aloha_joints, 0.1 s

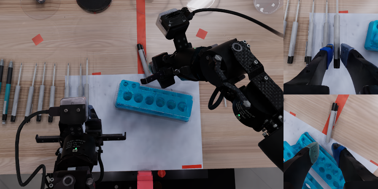R joints 27 22 -48 71 55 0 -53, 300 -31 59, 18 47 -86, 41 -83 -37, 19. L joints 27 -12 20 95 -11 22 18, 218 118 42, 70 0 -71, 0 -100 0, 9. Camera 157 8 698, 13 -1 -99, -3 -100 0
[0.466, -0.206, 0.357, 1.658, -0.184, 0.388, 0.320, 0.10, 0.471, 0.386, -0.837, 1.239, 0.967, -0.008, -0.928, 0.20]

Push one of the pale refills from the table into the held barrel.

[0.466, -0.206, 0.357, 1.658, -0.184, 0.389, 0.320, 0.00, 0.496, 0.343, -0.816, 1.171, 0.994, -0.061, -0.956, 0.21]
